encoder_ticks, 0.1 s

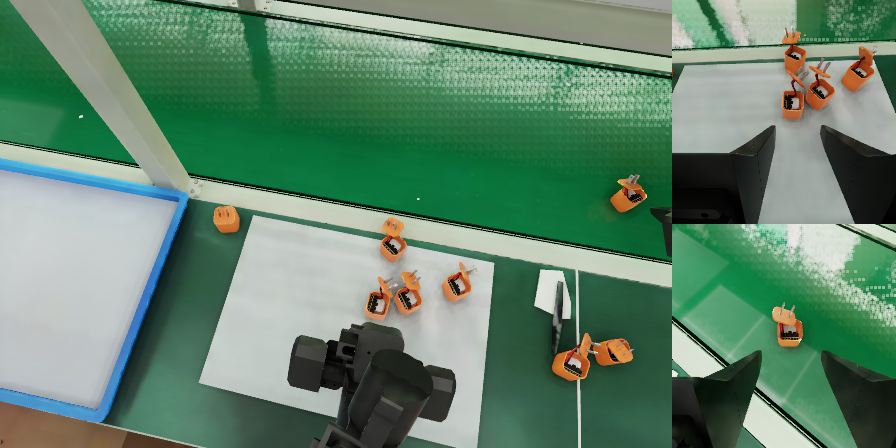R joints -11 99 63 -20 -16 -22, 427 -342 83, 58 17 -80, 28 -96 0, 55. L joints -36 75 37 -8 -10 -10, 298 134 84, 66 -25 -71, -36 -93 -1, 42. Camera 218 196 681, 39 -6 -92, -15 -99 0
1928,3175,2769,1816,1869,1797,55,1641,2899,2464,1959,1929,1934,42

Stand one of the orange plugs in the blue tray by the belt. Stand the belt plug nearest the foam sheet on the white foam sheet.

1927,3176,2772,1817,1871,1796,55,1649,2902,2465,1962,1936,1940,43
